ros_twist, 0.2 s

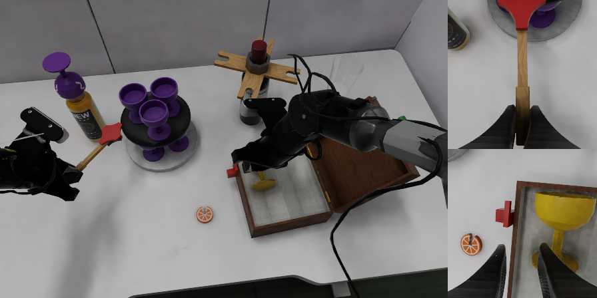R 322 -91 106, 14 34 -93, 20 -93 -31, 23. L 322 248 143, 35 -28 -89, -65 -76 -2, 11. Camera 17 1 694, 51 -5 -86, -10 -99 0

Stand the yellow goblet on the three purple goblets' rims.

right_twist: {linear: {x: 0.006, y: -0.028, z: -0.013}, angular: {x: -0.07, y: 0.19, z: -0.05}}
right_gripper: {position: 0.023}
left_twist: {linear: {x: 0.001, y: 0.002, z: -0.003}, angular: {x: 0.00, y: 0.00, z: 0.00}}
left_gripper: {position: 0.000}
